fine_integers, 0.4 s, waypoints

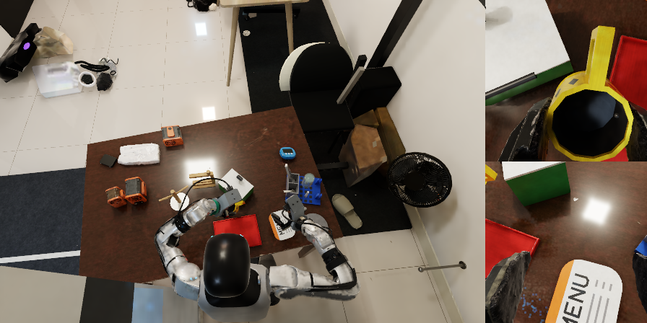R 258 -185 133, 64 50 -58, 49 -85 -20, 76. L 289 20 102, 24 -54 -81, -95 -30 -9, 53. Camera -32 -31 1135, 46 0 -89, -3 -100 -1
25848,-18481,13335,-24287,-5153,-11531,7626,28881,1951,10192,21822,-16433,7843,5313

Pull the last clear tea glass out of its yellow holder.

18504,-6157,8267,-19619,-10032,-12163,7820,33916,6424,11482,24579,-10301,11249,4208
